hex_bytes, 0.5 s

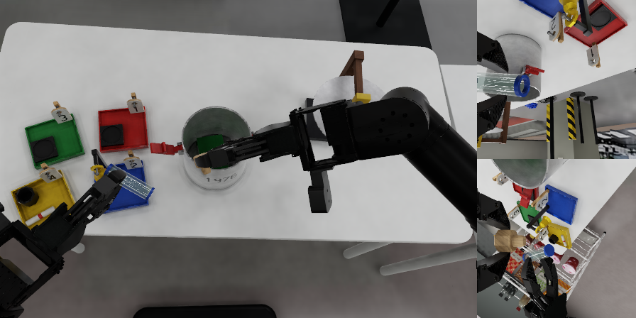R -4 681 265, -85 53 -2, -43 -70 -57, 29. L -166 736 233, 51 42 75, 34 -90 27, 28. Camera 962, 8 93 36, 100 -8 0

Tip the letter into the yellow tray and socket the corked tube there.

666958B017A5986623FF667F8E089887476FAE6FFF
